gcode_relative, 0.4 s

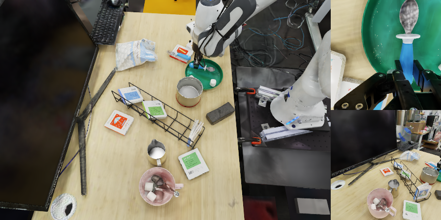R 397 -218 38, 0 0 -100, 19 98 0, 21. Camera 497 466 854, 3 -46 -89, -100 -8 0

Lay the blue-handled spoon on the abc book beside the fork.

G91 G1 X0.3 Y-0.6 Z5.6 A0.0 B-0.2 C-0.1 S0.4
